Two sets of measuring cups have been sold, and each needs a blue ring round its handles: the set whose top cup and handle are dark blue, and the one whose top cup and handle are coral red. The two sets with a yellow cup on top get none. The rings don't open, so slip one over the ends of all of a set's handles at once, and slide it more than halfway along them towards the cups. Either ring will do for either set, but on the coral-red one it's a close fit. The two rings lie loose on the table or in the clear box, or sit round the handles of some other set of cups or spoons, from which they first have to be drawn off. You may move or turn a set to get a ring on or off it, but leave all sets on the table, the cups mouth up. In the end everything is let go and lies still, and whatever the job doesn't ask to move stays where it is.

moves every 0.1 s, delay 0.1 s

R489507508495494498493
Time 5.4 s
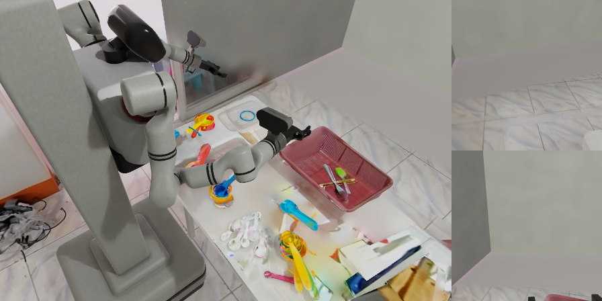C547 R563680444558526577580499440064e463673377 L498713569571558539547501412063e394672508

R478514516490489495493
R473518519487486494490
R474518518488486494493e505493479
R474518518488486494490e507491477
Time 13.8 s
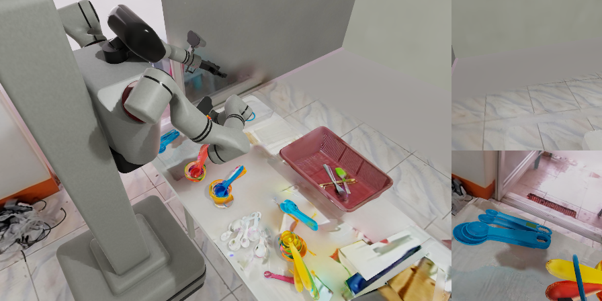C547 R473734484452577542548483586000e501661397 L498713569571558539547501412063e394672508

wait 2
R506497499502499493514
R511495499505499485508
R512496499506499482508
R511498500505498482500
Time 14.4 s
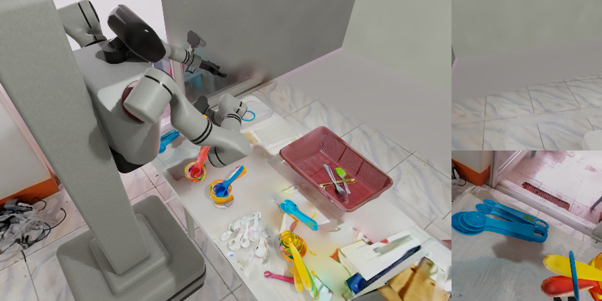C547 R475733484462581545545473585009e501662394 L498713569571558539547501412063e394672508

R508499505505498482506
R504500509506499482505
R500502511505498484505
R498503511505498486500
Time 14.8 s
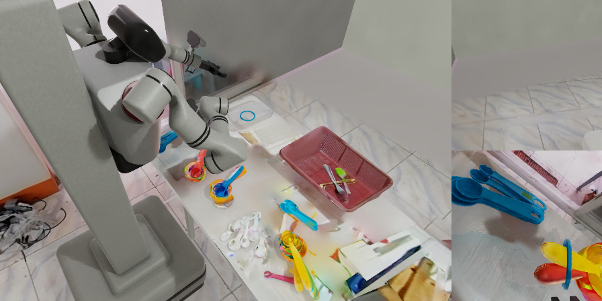C547 R479733486483585550534457584014e499663391 L498713569571558539547501412063e394672508

R497505510503499493500
R496506508
R498506507
R497504506
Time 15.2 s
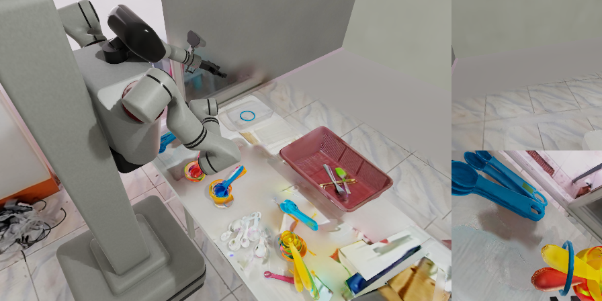C547 R478735489490584553529452583016e495666392 L498713569571558539547501412063e394672508

R497504505
R497505505e505497506
R498506505e506496506
R500503503500499499484
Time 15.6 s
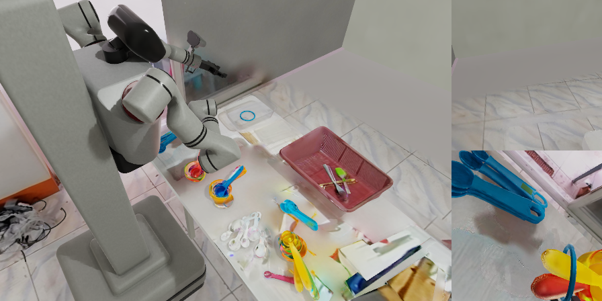C547 R477737491489584553529452582016e495666394 L498713569571558539547501412063e394672508

R500501501500500499484
R499500500500500500493
R498500500
hold
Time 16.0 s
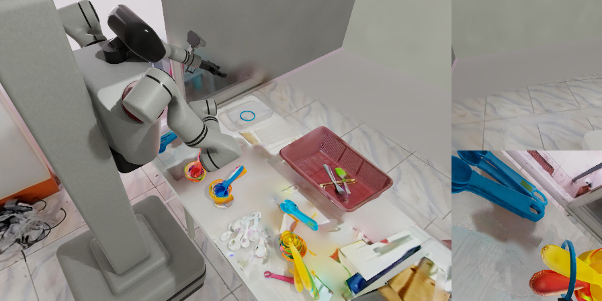C547 R478738491490584553529452583000e496666395 L498713569571558539547501412063e394672508

hold
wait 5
R500500500500500500514
R500500500500500500513
R500500500500500500510
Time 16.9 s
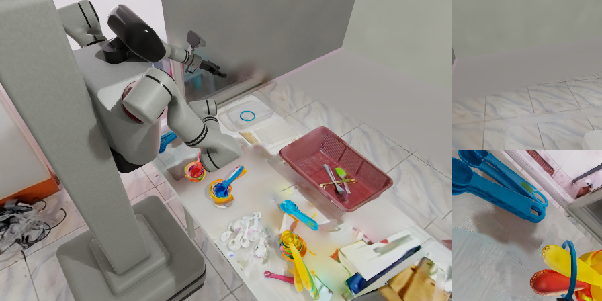C547 R477738491490584553529452583007e496666395 L498713569571558539547501412063e394672508

hold
hold
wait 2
R499501501
R498502502
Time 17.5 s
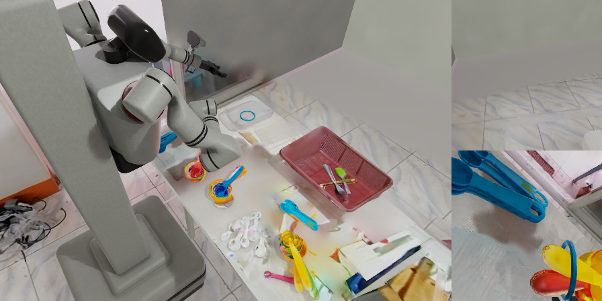C547 R477738491490584553529452583012e496666395 L498713569571558539547501412063e394672508

R496502503
R495502503
R496501502500500500488
R498500501500500500488e504497502
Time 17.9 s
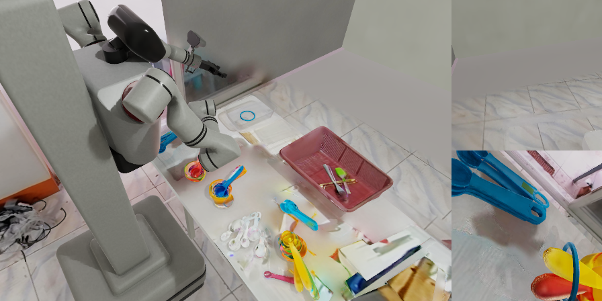C547 R476739492490584553529452583009e495666396 L498713569571558539547501412063e394672508

R499500500500500500495e505497501
hold
hold
hold
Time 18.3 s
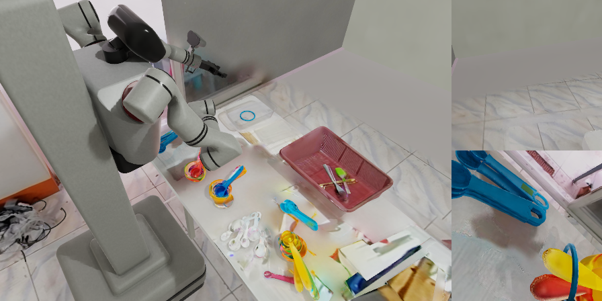C547 R476739492490584553529452583005e496665397 L498713569571558539547501412063e394672508

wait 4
R502497500498500500496
R503494499496500500496
R504492499494500500496
R503493498494499500496
R502494499493499501496
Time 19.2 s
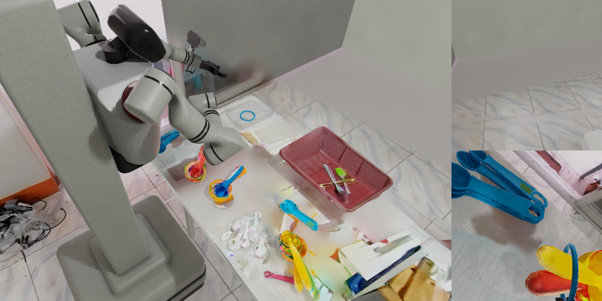C547 R477736492490587548529457585005e499663401 L498713569571558539547501412063e394672508

R501496498492500501496e513485523
R499495499491500501496e512484526
R499496498490498500496
R498496498491499500496
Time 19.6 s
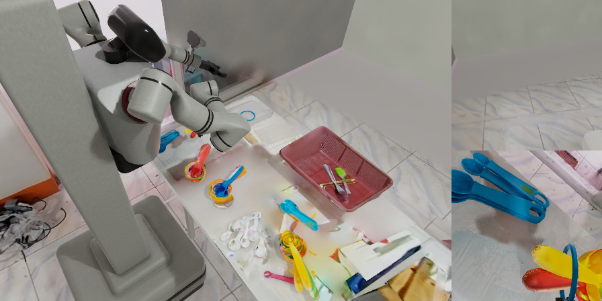C547 R478735491488592537529468590005e503658409 L498713569571558539547501412063e394672508

R495495498492499501496
R494497493495500501496
R492499489
R490501485e506498493
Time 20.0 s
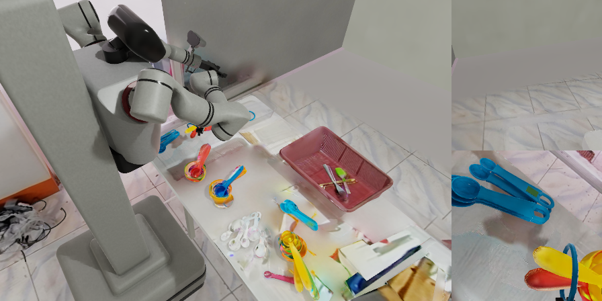C547 R476733489488595528529476593005e504655415 L498713569571558539547501412063e394672508

R493501484e507497492
R494500485
R493501485
R493501484
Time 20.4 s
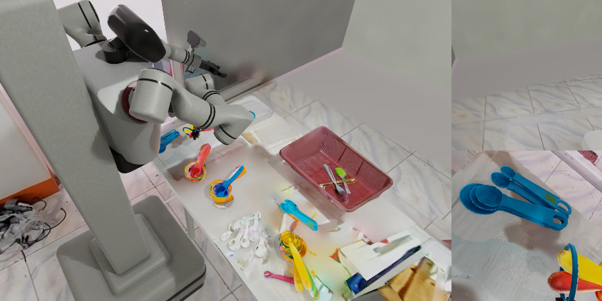C547 R472733483487595528528476593005e505655411 L498713569571558539547501412063e394672508

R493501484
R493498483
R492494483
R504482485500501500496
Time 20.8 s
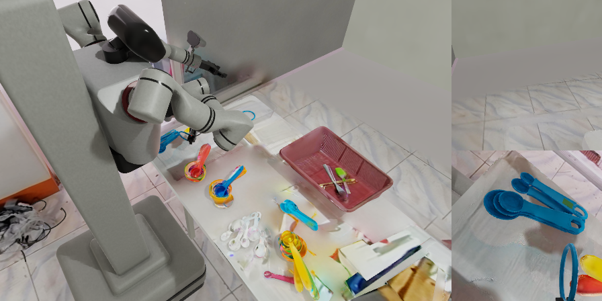C547 R469732477487595528529476593002e506656407 L498713569571558539547501412063e394672508

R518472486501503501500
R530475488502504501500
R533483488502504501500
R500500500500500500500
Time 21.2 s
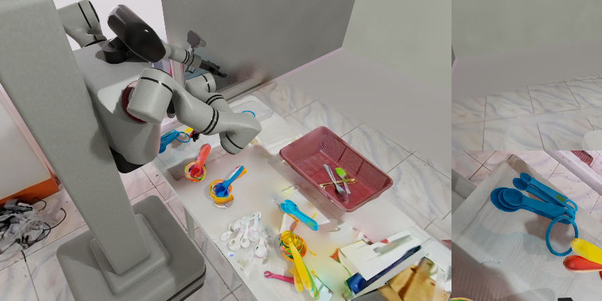C547 R476723472487594531532474591000e510653401 L498713569571558539547501412063e394672508

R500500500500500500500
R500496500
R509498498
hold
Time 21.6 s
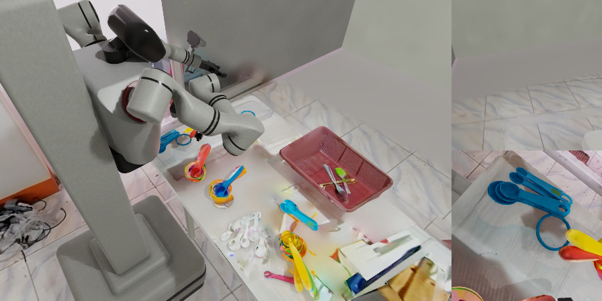C547 R478722471487594532532474591000e511652398 L498713569571558539547501412063e394672508

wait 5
R493502501502505507514
R487503502505509513507
R486505501505512515506
R486506502505512516500
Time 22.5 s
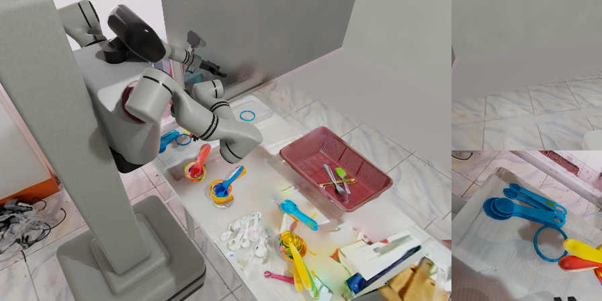C547 R474723472479590537542474587007e509654392 L498713569571558539547501412063e394672508

R485506502505512516505
R485505501505512516505
R484505502505512516507
R485505502505512516505
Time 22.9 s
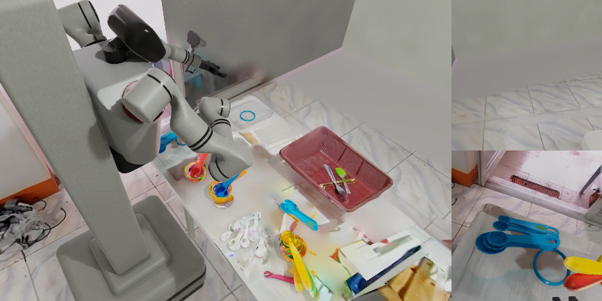C547 R468724473466581548561480577012e502659380 L498713569571558539547501412063e394672508

R484505503505512516507
R484505503505512516505
R483506504505510515507
R484508505504510514505
